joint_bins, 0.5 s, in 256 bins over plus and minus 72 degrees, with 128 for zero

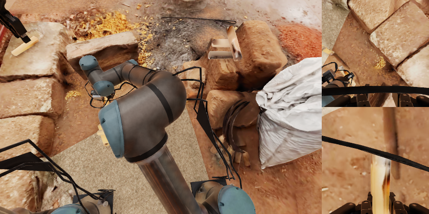R joints 120 -37 72 -123 -89 33, 579 244 11, -4 0 -100, 5 100 0, 29. L joints 96 -69 61 -82 -90 44, 624 446 431, 0 0 -100, 61 79 0, 42. Camera 83 2 841, 45 -9 -89, -10 -99 5

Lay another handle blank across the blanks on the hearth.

124 112 134 137 128 124 0 128 128 128 128 128 128 123
